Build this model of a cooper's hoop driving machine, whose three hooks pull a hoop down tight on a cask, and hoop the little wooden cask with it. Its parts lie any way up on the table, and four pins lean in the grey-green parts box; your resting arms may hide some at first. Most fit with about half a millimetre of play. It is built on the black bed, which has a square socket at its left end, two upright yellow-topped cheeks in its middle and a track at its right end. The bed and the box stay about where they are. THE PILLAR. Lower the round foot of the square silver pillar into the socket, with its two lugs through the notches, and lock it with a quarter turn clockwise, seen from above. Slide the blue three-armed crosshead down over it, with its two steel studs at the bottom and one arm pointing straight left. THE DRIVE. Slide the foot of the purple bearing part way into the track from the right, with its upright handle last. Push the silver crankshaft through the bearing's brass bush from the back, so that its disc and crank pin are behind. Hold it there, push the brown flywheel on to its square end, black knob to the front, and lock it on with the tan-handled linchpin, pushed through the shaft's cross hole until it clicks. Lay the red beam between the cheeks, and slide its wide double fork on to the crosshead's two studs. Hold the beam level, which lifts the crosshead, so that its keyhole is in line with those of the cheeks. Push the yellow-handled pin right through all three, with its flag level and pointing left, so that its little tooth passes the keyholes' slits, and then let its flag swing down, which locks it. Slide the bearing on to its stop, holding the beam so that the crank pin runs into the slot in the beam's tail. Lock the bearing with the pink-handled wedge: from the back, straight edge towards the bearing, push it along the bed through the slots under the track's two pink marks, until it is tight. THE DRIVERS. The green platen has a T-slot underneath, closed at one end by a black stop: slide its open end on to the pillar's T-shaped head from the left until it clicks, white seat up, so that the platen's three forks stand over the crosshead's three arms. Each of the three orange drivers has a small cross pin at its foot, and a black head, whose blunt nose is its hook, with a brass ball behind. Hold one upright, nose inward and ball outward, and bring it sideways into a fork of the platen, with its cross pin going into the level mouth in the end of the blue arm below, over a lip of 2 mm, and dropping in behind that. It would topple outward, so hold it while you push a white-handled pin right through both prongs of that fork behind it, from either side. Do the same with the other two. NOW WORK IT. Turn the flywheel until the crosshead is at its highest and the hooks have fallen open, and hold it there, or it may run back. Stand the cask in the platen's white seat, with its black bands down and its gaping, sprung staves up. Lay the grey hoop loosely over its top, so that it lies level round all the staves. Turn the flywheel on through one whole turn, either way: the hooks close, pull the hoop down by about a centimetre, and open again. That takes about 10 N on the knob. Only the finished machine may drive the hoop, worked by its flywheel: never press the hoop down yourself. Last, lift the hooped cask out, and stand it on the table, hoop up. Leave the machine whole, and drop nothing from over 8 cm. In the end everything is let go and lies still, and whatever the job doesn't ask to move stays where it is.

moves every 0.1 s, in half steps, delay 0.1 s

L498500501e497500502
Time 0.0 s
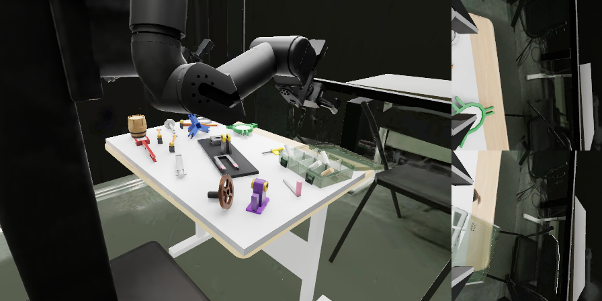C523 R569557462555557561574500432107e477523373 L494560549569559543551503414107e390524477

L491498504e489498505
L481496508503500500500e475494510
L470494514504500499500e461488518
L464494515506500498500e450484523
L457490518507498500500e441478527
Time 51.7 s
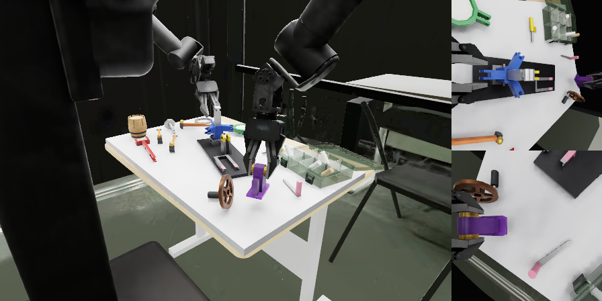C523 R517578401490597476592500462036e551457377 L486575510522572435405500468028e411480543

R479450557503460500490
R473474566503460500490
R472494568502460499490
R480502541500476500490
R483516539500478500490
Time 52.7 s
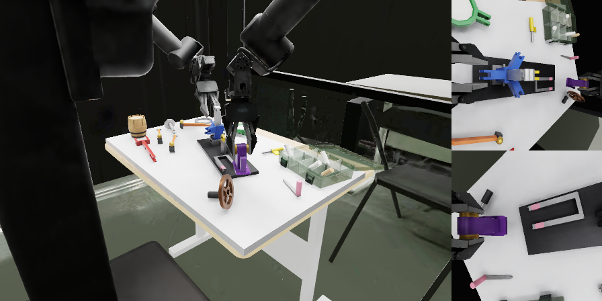C523 R508576424504597476599500515036e548458409 L486575510522572435405500468028e411480543

R491524519497484500490
R495514511500490500490
R496512505500492500490
R498514504500492500490
R496514505498492501490
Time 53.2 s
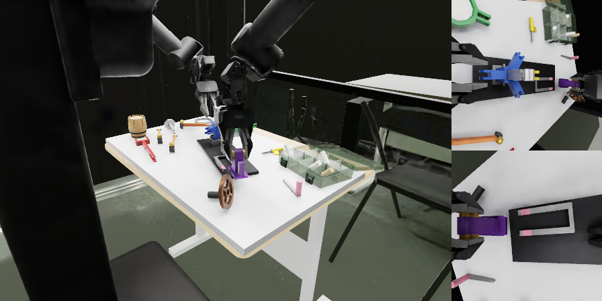C523 R506581428506597476597500525036e545462417 L486575510522572435405500468028e411480543

R498512504497494500490
R498512504499494498490e494522499
R498514504499492498490e497526495
R497510502
R501504502
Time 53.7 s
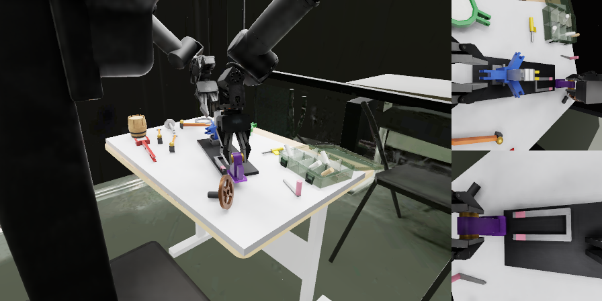C523 R505585429508597476595500532036e543466418 L486575510522572435405500468028e411480543

hold
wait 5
R499506506
R500512510501498502490
R497510507
R496504505
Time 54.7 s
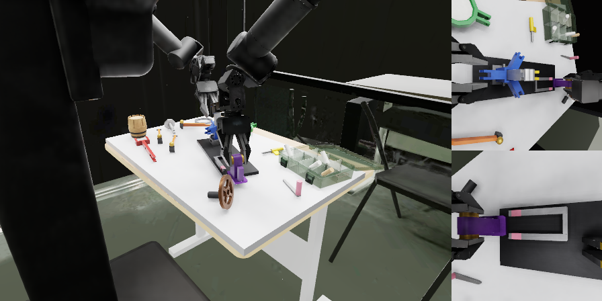C523 R506586430508597476595500533036e542468419 L486575510522572435405500468028e411480543

R493500507e500514493
R494500509e500516490
R496502508
R499502508
R497500510
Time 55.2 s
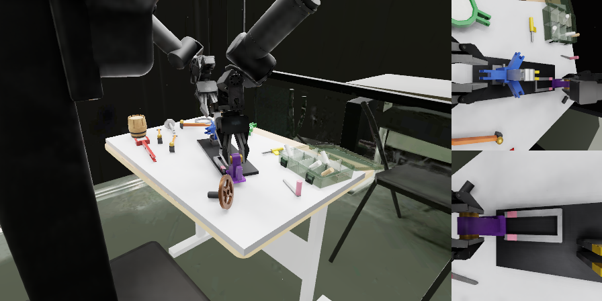C523 R505587432508597476594501533036e542470418 L486575510522572435405500468028e411480543

R495500511
R497500510e498514494
R498500504e500512490
R497502502
hold
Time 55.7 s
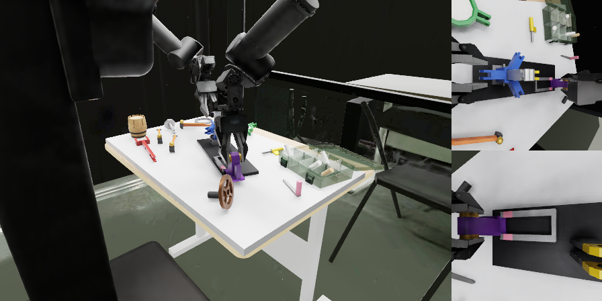C523 R504586434508597476594500533036e541471419 L486575510522572435405500468028e411480543

hold
R496500512 L489492512511508492500
R493500525 L477482523523516484500
R489502532 L470478526526518482500
R489502532 L469480522525518483500
R492500520502500499514e494518499 L465484520525518483500
